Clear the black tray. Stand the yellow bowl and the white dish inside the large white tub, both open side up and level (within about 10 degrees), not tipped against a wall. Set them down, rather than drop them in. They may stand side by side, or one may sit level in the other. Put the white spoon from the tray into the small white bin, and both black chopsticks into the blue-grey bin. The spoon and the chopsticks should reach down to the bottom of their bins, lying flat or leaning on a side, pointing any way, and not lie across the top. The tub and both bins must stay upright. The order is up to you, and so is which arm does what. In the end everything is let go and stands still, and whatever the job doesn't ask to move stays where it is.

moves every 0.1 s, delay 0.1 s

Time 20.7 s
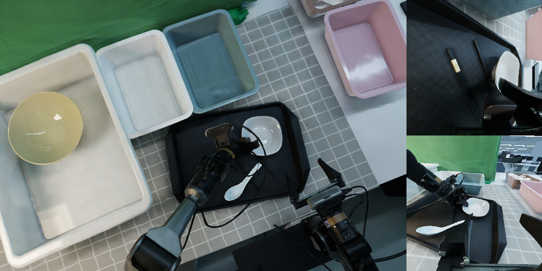C579 R569715268461531587590493543100 L535739290548576545579441515011

L500505498
L499508496
L498508496
R499501500495500501493 L495493495
R497503500489501502493 L492478494
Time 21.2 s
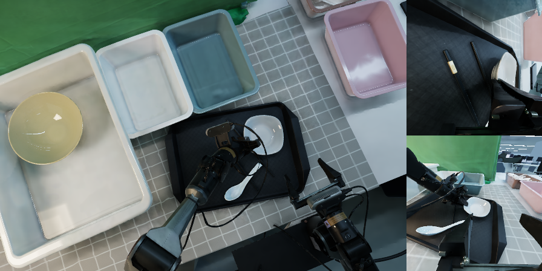C579 R569715268461532587590493543099 L536738290548575546579440515004

R496503501486501502500 L489467493
R495502501484502502491 L485458493
R493502501483502503491 L481451496
R493502501484502503495 L481450498
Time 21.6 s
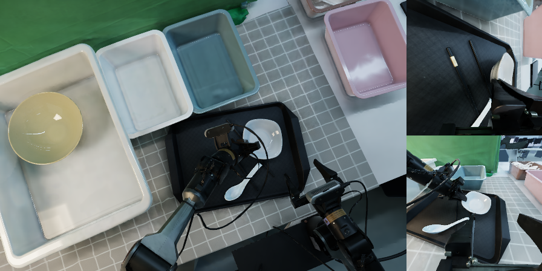C579 R568717268462544581591501542088 L534731287547578542581443515003

R490504501481504504491 L474453498502498498498
R487505500478505504491 L469457496501497498498
R485506500476506504487 L463463493501497498498
R488504499484507502491 L473475494501498498498
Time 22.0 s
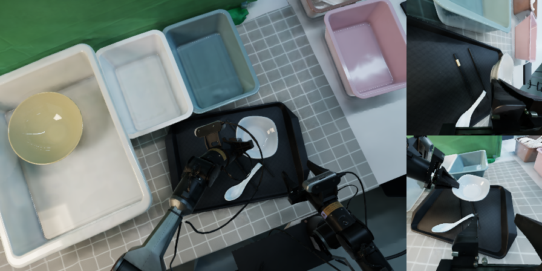C579 R565719268462559571592513538076 L526719286547577543580442516003

R487504499485509500495 L472479493501498498498
R485505499484512498490 L468479491500497498498
R482504501481516498490 L462476488500496497498
R480503501482519498486 L459474488501495497498
